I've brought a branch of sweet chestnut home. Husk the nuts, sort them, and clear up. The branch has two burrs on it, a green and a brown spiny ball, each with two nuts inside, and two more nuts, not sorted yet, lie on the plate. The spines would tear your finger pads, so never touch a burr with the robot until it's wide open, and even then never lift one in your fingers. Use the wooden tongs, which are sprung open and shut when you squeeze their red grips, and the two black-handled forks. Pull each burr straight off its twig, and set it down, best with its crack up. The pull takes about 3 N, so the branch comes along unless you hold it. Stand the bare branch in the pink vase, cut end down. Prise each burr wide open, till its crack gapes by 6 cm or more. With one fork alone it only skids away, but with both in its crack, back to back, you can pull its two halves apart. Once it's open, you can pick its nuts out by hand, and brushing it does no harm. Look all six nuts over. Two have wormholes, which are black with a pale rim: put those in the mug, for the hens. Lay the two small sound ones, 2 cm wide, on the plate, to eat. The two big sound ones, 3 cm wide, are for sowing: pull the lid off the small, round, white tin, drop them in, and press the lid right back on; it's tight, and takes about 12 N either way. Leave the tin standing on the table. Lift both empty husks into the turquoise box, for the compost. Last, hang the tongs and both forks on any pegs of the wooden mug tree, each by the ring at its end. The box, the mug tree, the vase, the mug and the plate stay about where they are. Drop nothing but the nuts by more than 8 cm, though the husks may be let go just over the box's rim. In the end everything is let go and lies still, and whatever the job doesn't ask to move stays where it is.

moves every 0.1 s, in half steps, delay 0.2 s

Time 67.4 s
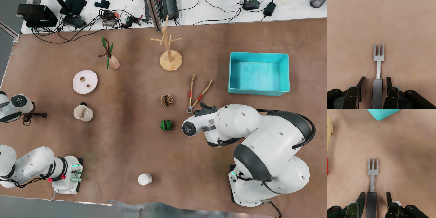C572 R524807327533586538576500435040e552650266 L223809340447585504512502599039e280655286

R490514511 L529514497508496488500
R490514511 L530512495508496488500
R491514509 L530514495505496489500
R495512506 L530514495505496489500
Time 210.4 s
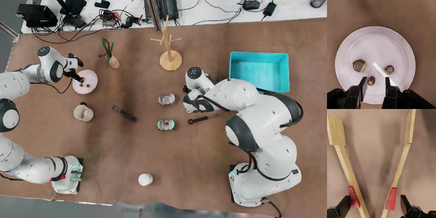C572 R506807359503600504592499462085e551661286 L317793392501600500577499436034e312657296

R495516509 L500480478500556504500
R492496507 L500480478501556503500
R493484505 L500480478501556503500
R495484502 L498480477502554505500
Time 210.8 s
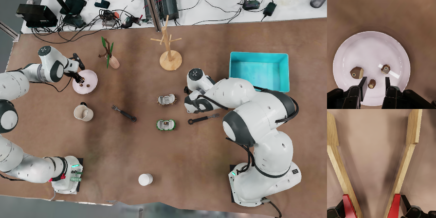C572 R507813360502600504592500461085e550663289 L320792391501600500553499415034e312656295

R495484502 L498480477502554505500
R496484500 L500482478502556505500
R496484500 L498496479500550504500
R496484500 L496510478500544504500
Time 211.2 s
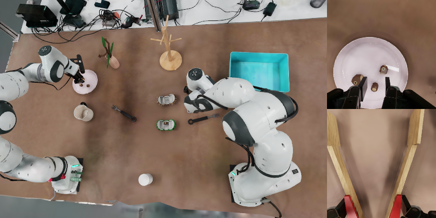C572 R507813360502600504592500461085e550664289 L322791391501600500532500405034e311656294

R496484500 L490522479500532504500
R496484500 L489530483502520505500
R497484501 L488532489504512506500
R499486502 L487532495504508505500
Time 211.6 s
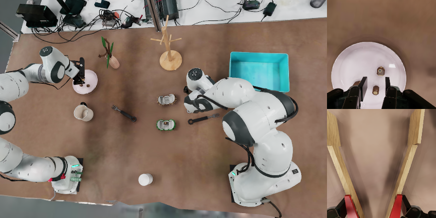C572 R506813360502600504592500461085e549664289 L324792389502600499513498401034e311656294

R502486501 L487530498504506505500
R503488499 L489528499504506505500
R504488497 L488526501506506505500
R504488497 L490524502507506504500
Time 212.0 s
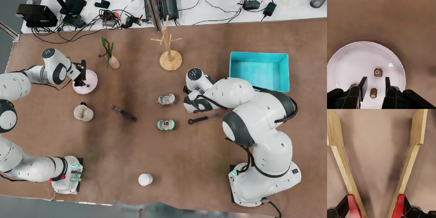C572 R506813361502600505592500461085e549664289 L323796388501600498510498401034e311657296

R502488496 L490518502507506504500
R502488496 L491514500505504503500
R502488496 L489508499505504503500
R504488497 L489504499505504503500
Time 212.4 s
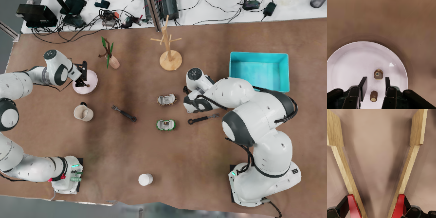C572 R506813361502600505592500461085e549664289 L323799388501600498509498400034e311658298

R504488497 L491502500505504503500
R504488497 L491502500505504503500
R504488497 L491502500505504503500
R504488497 L491502500505504503500
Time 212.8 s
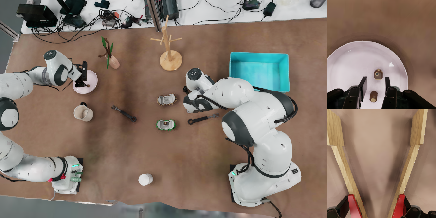C572 R506813361502600505592500461085e549663289 L323799388501600498509498400034e311658298

R505490496 L491502500505504503500
R505494494 L491502500505504503500
R505496491 L494502499505502503500
R505500491 L492504498504502505500
R505500489 L494502495
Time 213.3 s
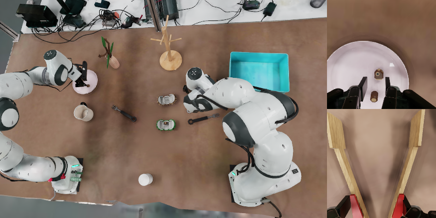C572 R505811362502600506592501461085e549663289 L323799389501600499508499400034e311658298

R505500489 L496500495
R505500489 L497500496
R505500489 L497500496
R505500489 L497500496
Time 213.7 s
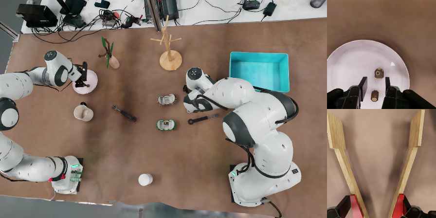C572 R505811362502600506592501461085e549663289 L322800389500600499507499400034e311658298

R505500491 L497500496
R504500493 L497500496
R503498495 L497498496
L499498497
L499496497
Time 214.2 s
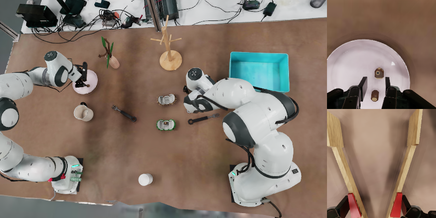C572 R506811361502600506592500461085e550663288 L322800389499600500506500400034e311658298

L501496498
L501496498
R501500498499502502488 L501496498
R501500498499502502488 L501496498
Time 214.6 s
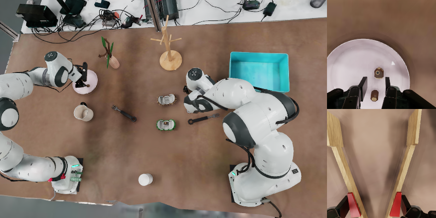C572 R506811361502600506592500461085e550663288 L322800389499600500507500400034e311658298

R500500500499502502491 L501496498
L501496498
L499496497
L499496497500500500505
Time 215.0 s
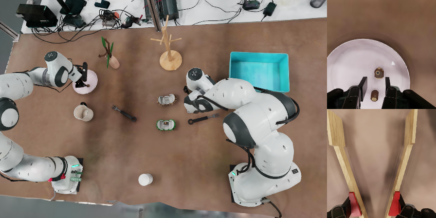C572 R506811360502600506592500461073e550662288 L322800389499600500507500400034e311658298

L499496497
L499496497
L499496497
L499496497
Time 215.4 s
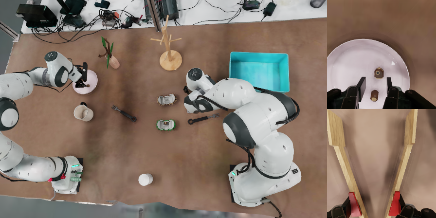C572 R506811360502600506592500461073e550662288 L322800389499600500507500400039e311658298

L501496498
hold
R496502498
R496502498
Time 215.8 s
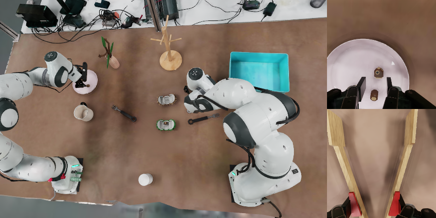C572 R506811361502600505592501460073e550662288 L322800388499600500507500400039e311658298

R496502498
R496476498 L504512497
R496452498 L505522496
R495432497498494499500 L506534496
R496418495496488498500 L504542500
R490420493490478497500 L504550505
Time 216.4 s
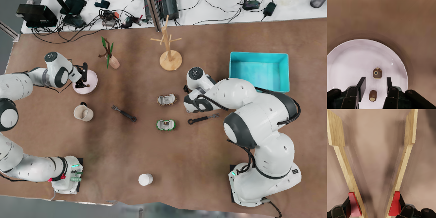C572 R505808361501600506591502459073e551661286 L322800387499600500507500400039e311658298

R484428492487468495500 L503554508
R476442494484458496500 L502544510
R467452499481452497500 L502532510
R462460500479448498500 L501520512
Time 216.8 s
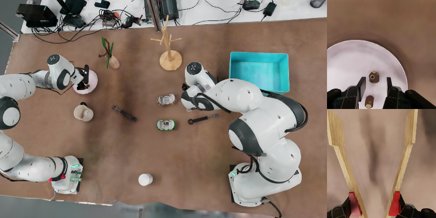C572 R504799359502600502595499468073e552658282 L323805386499600500507500400039e312660300

R461462502477446497500 L503512513
R459466506477446497500 L503510513
R455470508474446498500 L503510513
R454474510474446498500 L503510513
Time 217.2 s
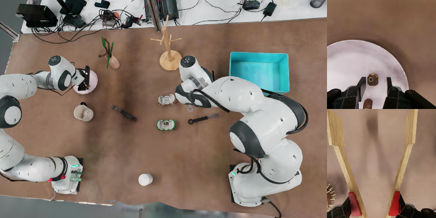C572 R499791357505600492600495496073e552657282 L323807386499600500507500400039e312661301

R452476514474446498500 L503510513
R452478514474446498500 L501510512
R453478517477446497500 L502510510
R457478518478446495500 L502508510
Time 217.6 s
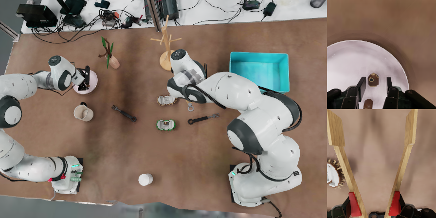C572 R493785355509598482597495522073e550660285 L323807387499600500507500400039e312661301

R459478519480446492500 L501506507
R462480521481446488500 L501502507
R461480523484446487500 L502502505
R460482525485446486500 L500502504
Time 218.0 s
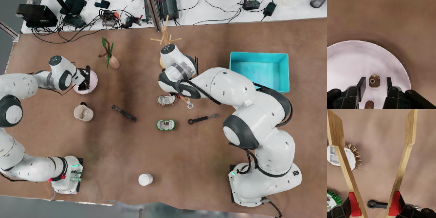C572 R488781354515596475590498544073e548664289 L323808387499600500507500400039e312661302

R460482525486444484500 L500502504
R461482527487446482500 L500502504
R461482527488446480500 L500502504
R461484527489446478500 L500502504
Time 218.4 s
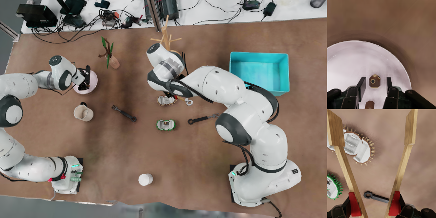C572 R483777353527593473575498566073e542669292 L323808387499600500507500400039e312661302

R461484527490446479500 L500502504
R459486528491448478500
R461484527491448478500
R460484529494448477500
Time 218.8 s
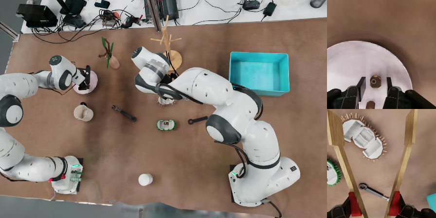C572 R477773352542588477554497584073e533676294 L323808388499600500507500400039e312662302

R461484527494448477500
R459484526494448477500
R459482526494450477500
R459482526494450477500
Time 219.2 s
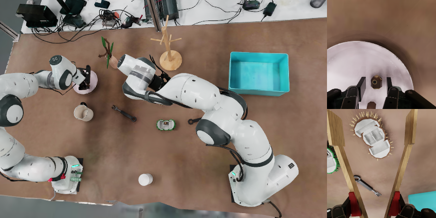C572 R472769352555582486529497596073e524684293 L323808388499600500507500400039e312662303

R460480525494450477500
R474492525496454478500
R486502527499460479500
R508514529501472485500
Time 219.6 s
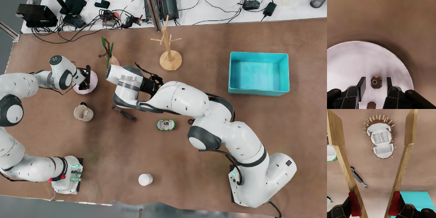C572 R465766352565576500500500600073e516690290 L323808388499600500507500400039e312662303

R520518531502484487500
R529520531503490490500
R527520532504492493500
R523520530505492496500
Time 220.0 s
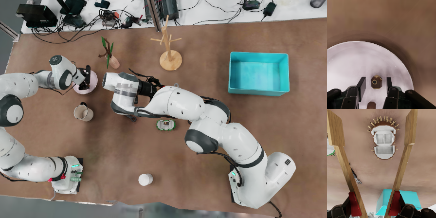C572 R465768352569572504491503600073e514691289 L323808388499600500507500400039e312662303

R519518528506490496500
R519516528506490496500
R520512526508490497500
R517504524508492497500
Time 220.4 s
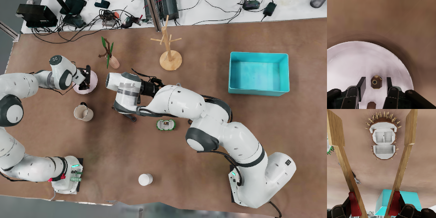C572 R468771353570572504490504599073e515691290 L323808388499600500507500400039e312662303

R513498522508492497500
R510494521508492497500
R507494522508492497500
R507496522508494497500
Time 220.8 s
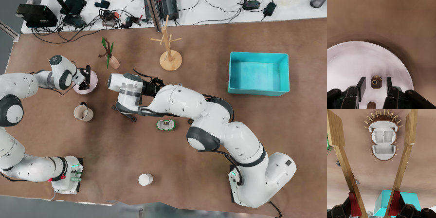C572 R469773353570571504489504599073e516691290 L323808388499600500507500400039e312662303

R506496523508494497500
R506496523508494497500
R506496523508494497500
R506496523508494497500
R506496523508494497500
R504498518507494499500
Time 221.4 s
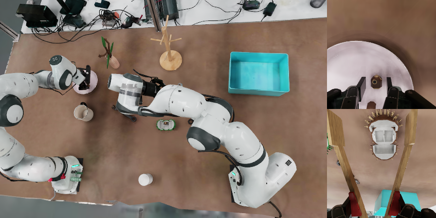C572 R470772354570571505489504599073e516690290 L323808388499600500507500400039e312662303

R503498513
R502498505
R503498504
R503498504
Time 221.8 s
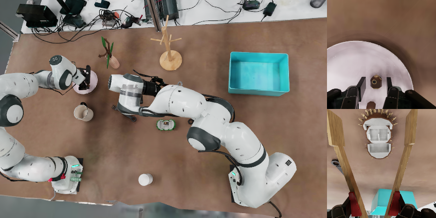C572 R470772356570571509487501599073e516689290 L323808388499600500507500400039e312662303

R503498504
R500500504
R500500504
hold
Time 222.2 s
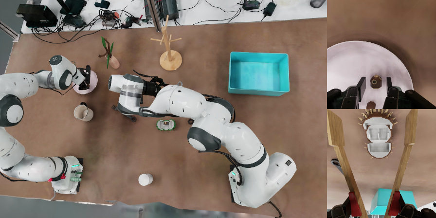C572 R470772356570571509486501599073e516689290 L323808388499600500507500400039e312662303

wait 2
L501498498500500500462
L501500498500500500462
L501500498500500500466
L500500500500500500475
L500500500500500500482
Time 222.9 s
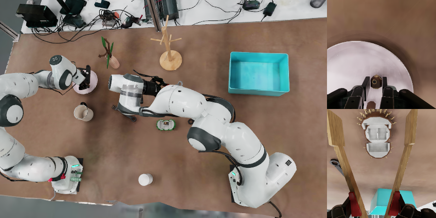C572 R470772356570571509486501599073e516689290 L323808388499600500507500400019e312662302

L500500500500500500482
L500500500500500500482
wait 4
R510510503 L500476500
R521520504 L501450498
R529530506 L501426489500496500490
R536534505 L501412480499492502490
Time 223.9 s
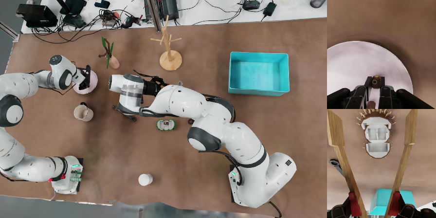C572 R471773357570571510486501599073e517689290 L323806388499600500507500400019e312660301

R536532505 L503412459496486503490
R535528502 L503420437495482504490
R529522501 L503434429495482504490
R525520499 L503442420495480506490
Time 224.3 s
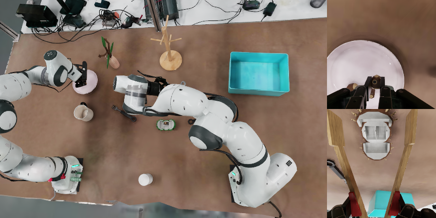C572 R475778358571570510485502599073e518688291 L323795386498600498512498401019e311656294

R521518498 L501446415495476506490
R522520496 L503446411494474508490
R518516496504504502500 L502458431495482504490
R518516496505504503500 L502462427495480504490
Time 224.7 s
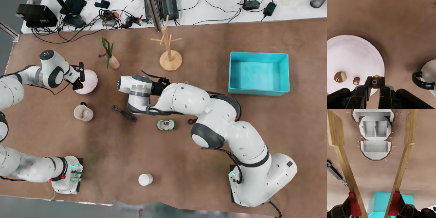C572 R479781359571570510484503599073e520686292 L324786376495600494523495403019e310651284

R519518498505504503500 L503466420495476506490
R521520499505506503500 L503466411493474505490
R517514497504506502500 L506472404493472505490
R508508497504506502500 L506476400493470505490
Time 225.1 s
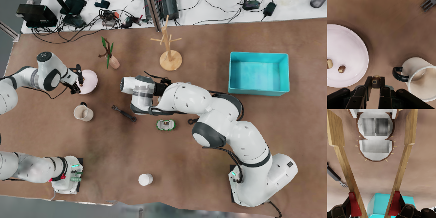C572 R481784359571570510483503599073e522685293 L324779365493599489535492407019e309647274

R502502496505504503500 L509484399491470504490
R497500496505504503500 L512496398491468504490
R497500496505504503500 L515506400492468503490
R498500495505506503500 L516510416493474501490
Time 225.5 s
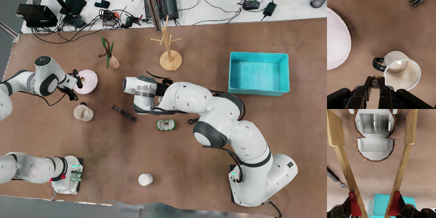C572 R483785359571570510484503599073e523685293 L324775352491598482550489414019e307645265

R497500496505506503500 L518524430494478499490
R497500496504506502500 L518532447495482497490
R497502496504506502500 L519536458497486496490
R497502496504506502500 L520538474500490496490
